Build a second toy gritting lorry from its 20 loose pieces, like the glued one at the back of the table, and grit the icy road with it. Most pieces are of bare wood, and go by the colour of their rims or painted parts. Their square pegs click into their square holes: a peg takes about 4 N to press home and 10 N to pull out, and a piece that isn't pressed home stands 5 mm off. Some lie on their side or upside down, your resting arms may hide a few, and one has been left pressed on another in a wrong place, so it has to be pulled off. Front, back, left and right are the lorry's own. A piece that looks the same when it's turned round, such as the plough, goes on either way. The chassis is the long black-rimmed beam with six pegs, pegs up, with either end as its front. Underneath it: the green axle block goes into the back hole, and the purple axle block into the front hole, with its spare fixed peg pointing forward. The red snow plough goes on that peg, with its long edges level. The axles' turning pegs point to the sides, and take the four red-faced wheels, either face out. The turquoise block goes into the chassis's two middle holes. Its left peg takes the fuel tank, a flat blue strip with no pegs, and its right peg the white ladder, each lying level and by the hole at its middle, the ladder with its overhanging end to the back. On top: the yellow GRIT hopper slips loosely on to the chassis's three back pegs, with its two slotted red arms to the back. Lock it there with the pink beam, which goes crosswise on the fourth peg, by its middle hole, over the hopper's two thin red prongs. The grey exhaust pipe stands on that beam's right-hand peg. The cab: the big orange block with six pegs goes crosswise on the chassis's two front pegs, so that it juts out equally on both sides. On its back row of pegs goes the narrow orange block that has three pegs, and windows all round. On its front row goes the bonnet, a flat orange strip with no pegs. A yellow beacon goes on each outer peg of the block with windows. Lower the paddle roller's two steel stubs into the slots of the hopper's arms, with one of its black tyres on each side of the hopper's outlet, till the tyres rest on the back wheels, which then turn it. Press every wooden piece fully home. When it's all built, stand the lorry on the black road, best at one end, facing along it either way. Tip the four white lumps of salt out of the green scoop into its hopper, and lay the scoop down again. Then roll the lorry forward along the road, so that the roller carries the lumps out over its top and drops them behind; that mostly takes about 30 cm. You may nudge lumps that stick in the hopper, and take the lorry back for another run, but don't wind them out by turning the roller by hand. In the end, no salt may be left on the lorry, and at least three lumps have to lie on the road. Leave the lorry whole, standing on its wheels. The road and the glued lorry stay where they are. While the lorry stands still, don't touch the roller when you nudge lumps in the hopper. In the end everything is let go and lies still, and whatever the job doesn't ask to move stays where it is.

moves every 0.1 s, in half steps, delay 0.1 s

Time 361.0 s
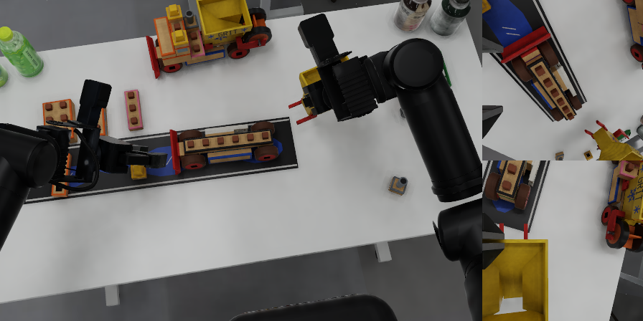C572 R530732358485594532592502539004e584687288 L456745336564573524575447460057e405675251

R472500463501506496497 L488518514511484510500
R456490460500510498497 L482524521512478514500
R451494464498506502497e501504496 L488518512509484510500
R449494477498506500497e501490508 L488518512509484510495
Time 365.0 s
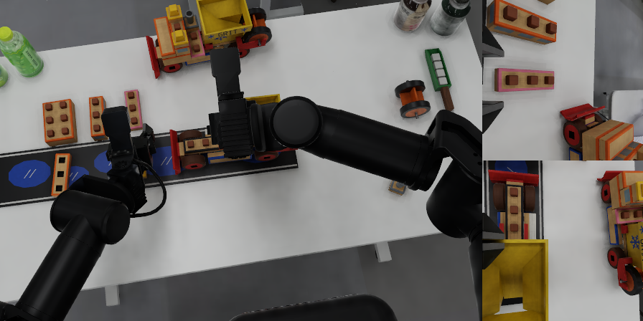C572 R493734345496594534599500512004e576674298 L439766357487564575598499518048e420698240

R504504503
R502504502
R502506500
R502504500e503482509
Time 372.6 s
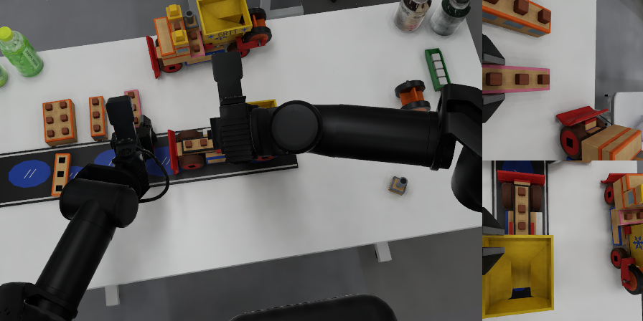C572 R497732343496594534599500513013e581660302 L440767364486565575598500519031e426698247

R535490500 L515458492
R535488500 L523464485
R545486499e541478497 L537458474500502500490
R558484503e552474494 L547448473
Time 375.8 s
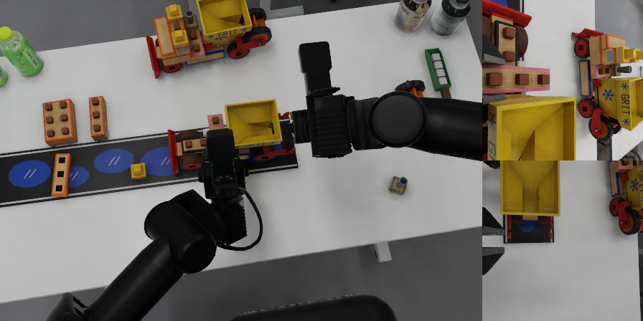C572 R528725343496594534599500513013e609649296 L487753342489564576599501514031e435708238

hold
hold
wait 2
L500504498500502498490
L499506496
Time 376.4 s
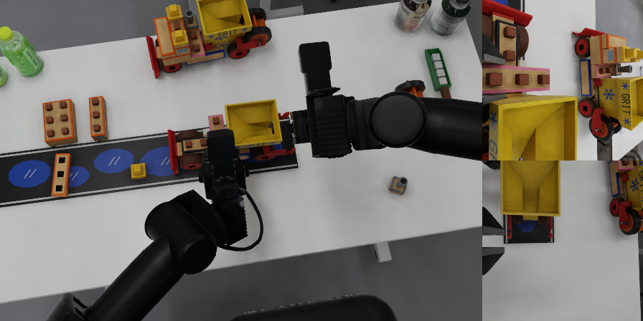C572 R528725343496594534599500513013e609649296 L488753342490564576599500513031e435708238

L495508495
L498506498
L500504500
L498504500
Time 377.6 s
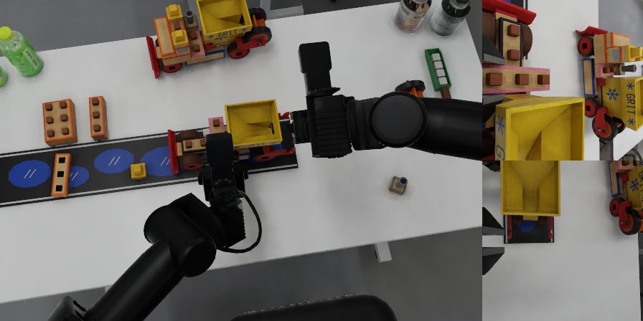C572 R528725343496594534599500513013e609649296 L487756341490564576599500513031e435708237

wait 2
L500508498
L500512498
L501516496498502500490
L499520494
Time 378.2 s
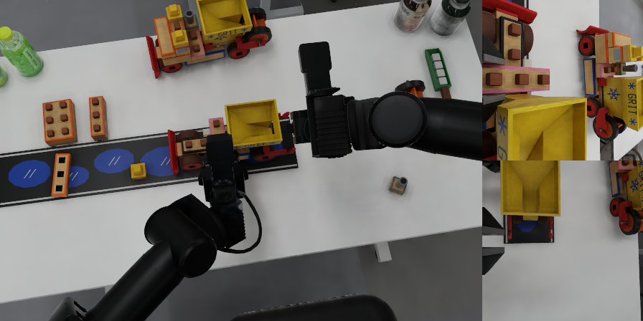C572 R528725343496594534599500513013e609649296 L487757341490564577599500513031e436708237

L495522491
L496522489495500503490
L494522489495500503490
L494520489495500503490
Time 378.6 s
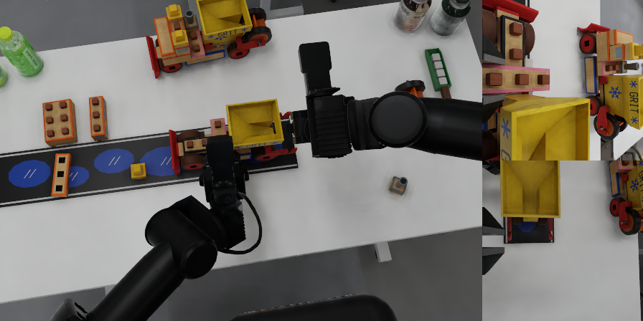C572 R528725343496594534599500513013e609649296 L488758341491563577599499512031e436708236

L495512493
L494504497
L496500497498500502490
L496496499
L496496499
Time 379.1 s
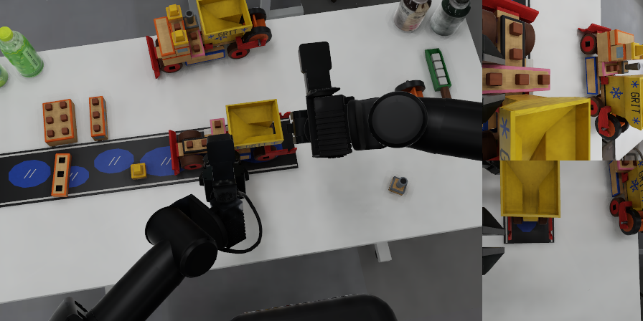C572 R528725343496594534599500513013e609649296 L488758341490564576599500513031e436708237

hold
hold
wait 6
L502502500500500500514
L504506501500500500511
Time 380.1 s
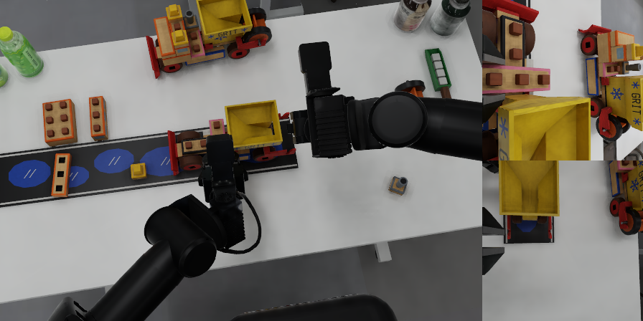C572 R528725343496594534599500513013e609649296 L487758341490564576599501512031e436708237

L503502496500500500509
L503498492
L503478470
L504464450
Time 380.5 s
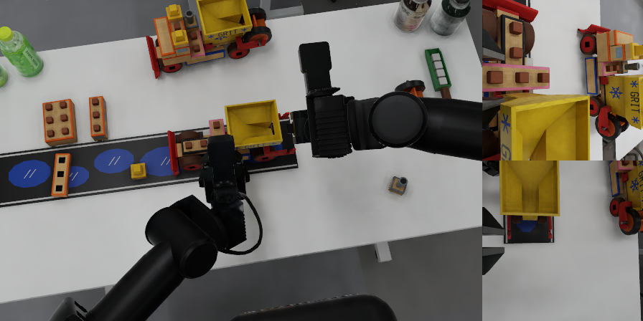C572 R528725343496594534599500513013e609649296 L488756339490564576599501513040e434708236

L475472469
L442486495496500497500
L432492507
L435494516498498500500
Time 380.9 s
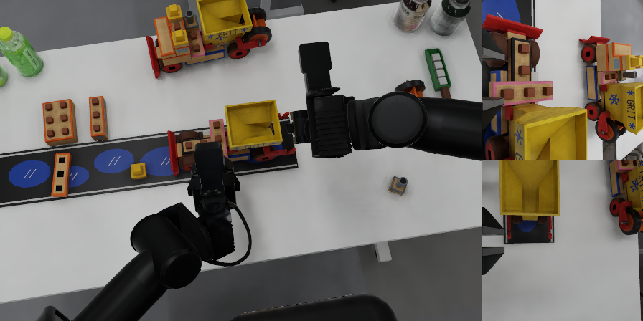C572 R528725343496594534599500513013e609649296 L482752335491565575599500512040e428706232

L434498520496498499500
L423498524
L421500524498496502500
L421502522496496501500
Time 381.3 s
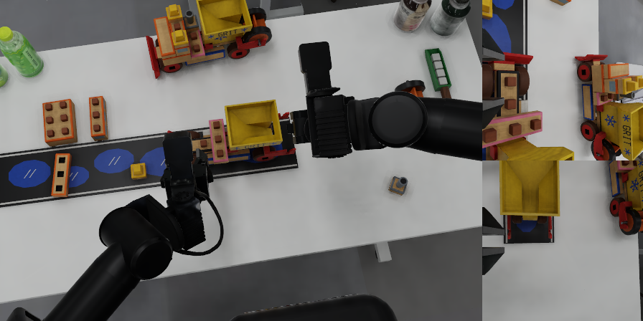C572 R528725343496594534599500513013e609649296 L467751339490568573599500513040e420702232

L423500524
L423498524498498500505
L421500522496498499505e482486499
L421498524496496501500e484486501
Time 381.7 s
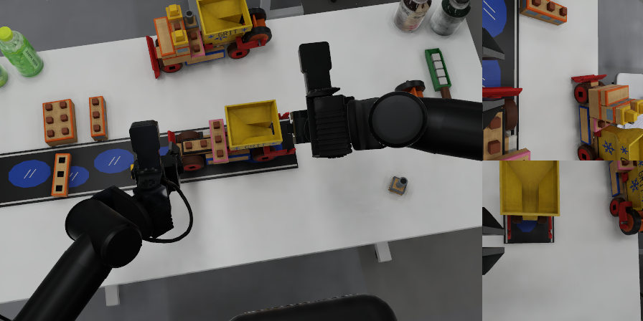C572 R528725343496594534599500513013e609649296 L455751343491569572599499513043e415698232

L423502522
L423502522496498499500
L421500524
L421496526498496500500
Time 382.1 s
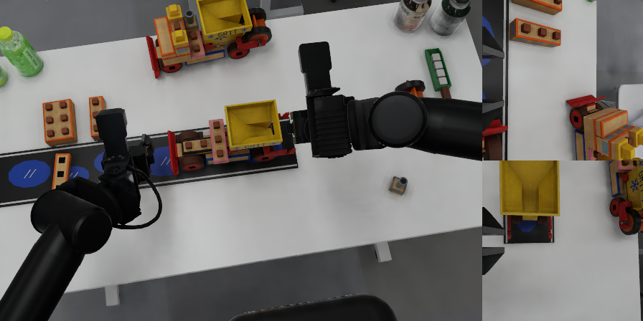C572 R528725343496594534599500513013e609649296 L440752347491571570599499514045e412695233

L421498522496496501500
L421498522
L423498524496496499500
L423500524
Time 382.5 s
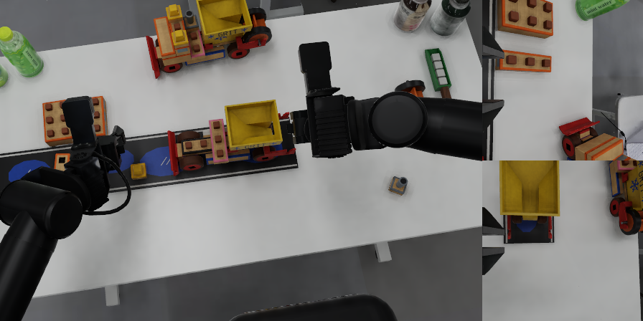C572 R528725343496594534599500513013e609649296 L426752351490573567599499515045e408690236

L423496524498498500500
L421498522496498501505
L424498520496496501505
L434498520
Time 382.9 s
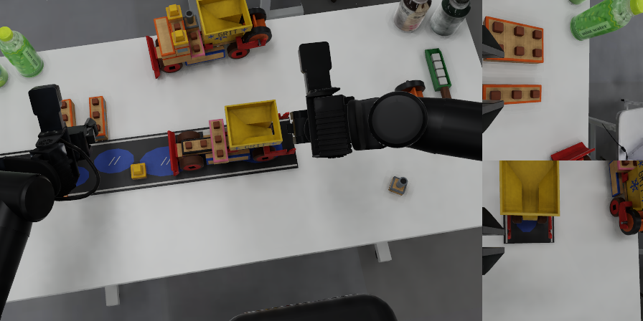C572 R528725343496594534599500513013e609649296 L410751356490575565599499517049e407686240

L453500515
L466510509498498500510
L472518508498498500510
L479520507498500500507
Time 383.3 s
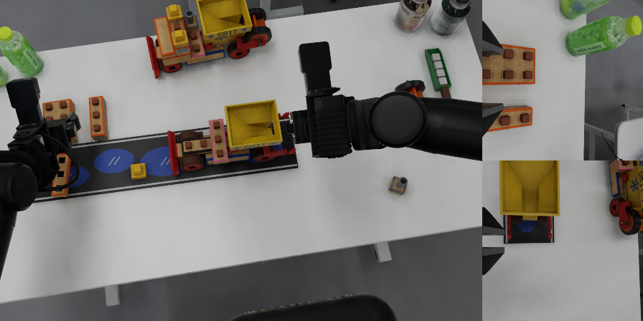C572 R528725343496594534599500513013e609649296 L402753358489576564598500518057e407684243

L485518506
L485514504e511508508
L487512504
L491514503
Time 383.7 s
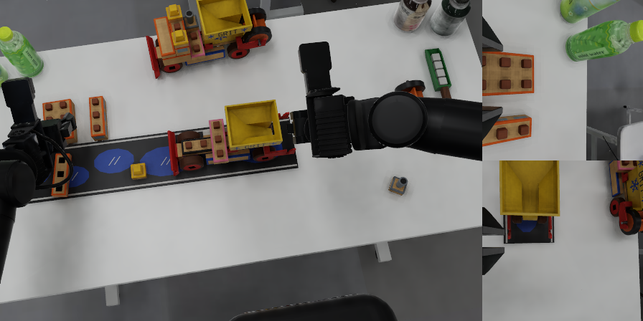C572 R528725343496594534599500513013e609649296 L399755359489576564599500517059e408684245

L489514502498498500500
L489510504
L493506503
L498504500
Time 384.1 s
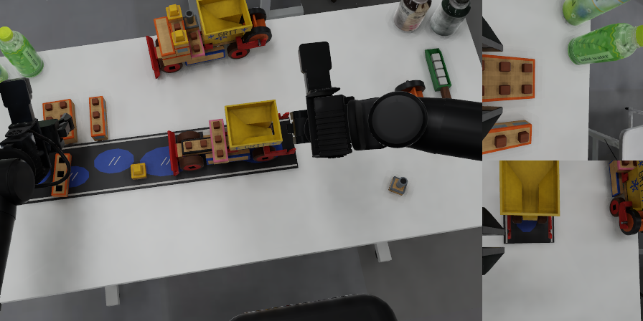C572 R528725343496594534599500513013e609649296 L397757359489576563598500518059e410685247

hold
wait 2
L498516512
L497528520
L498528522
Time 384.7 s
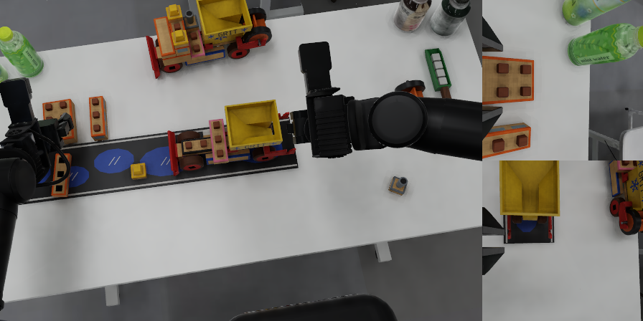C572 R528725343496594534599500513013e609649296 L397760361489576564598500517059e411685249

L497520518
L498510510
L498508510
L498510510
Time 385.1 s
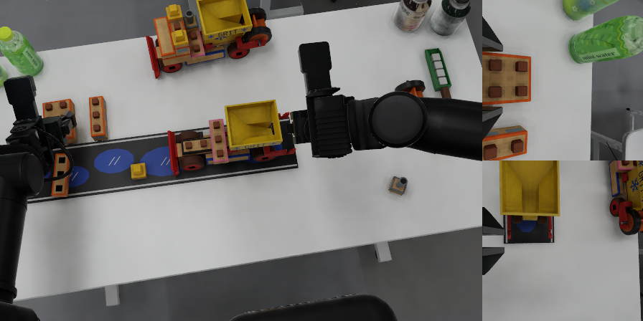C572 R528725343496594534599500513013e609649296 L396763364489576564598500518059e415685253

L500510510
L498510510
L498508510
L499508508
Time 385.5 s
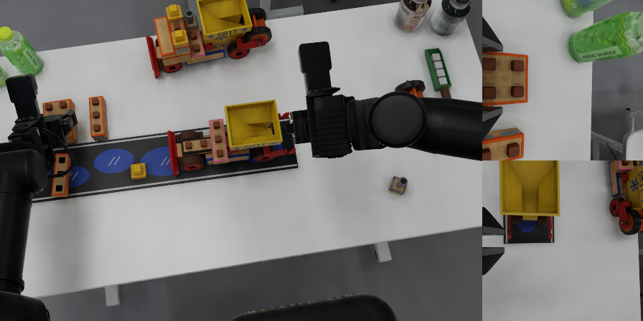C572 R528725343496594534599500513013e609649296 L396765366489576563598500518059e418684256

L499506506
L497502504500500500460
L498500502500500500460
L498500502500500500460
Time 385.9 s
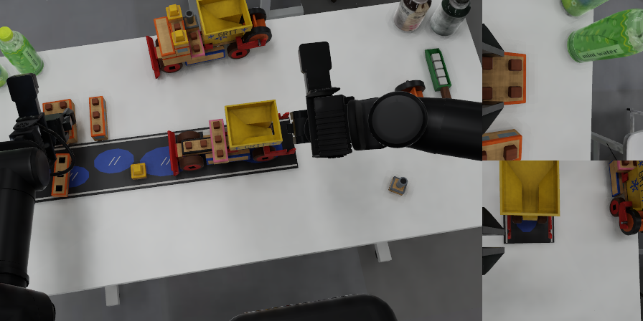C572 R528725343496594534599500513013e609649296 L396766366489576564598500518047e419684258

L500502500500500500460
L500502500500500500460
L500502500500500500460
hold
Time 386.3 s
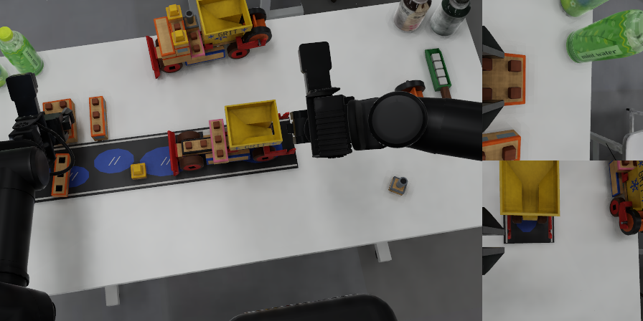C572 R528725343496594534599500513013e609649296 L396766367489576564598500518045e419684258

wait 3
R517508495500492500500 L517476495
R532518491500484500500 L532450491
R544522491498482498500 L533434495
R542522491498482498500 L537438494
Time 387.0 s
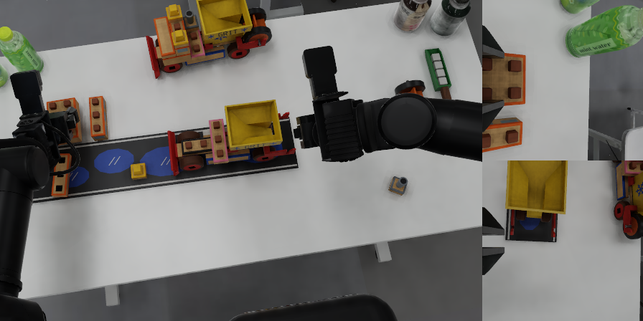C572 R531727342493594533598500521013e612648294 L400761365489577563598500518045e416685254

R544522493500482500500 L548444492
R544524491500484500500 L550448492
R542522491500484498506 L554460491
R540522488500482498506 L561470488
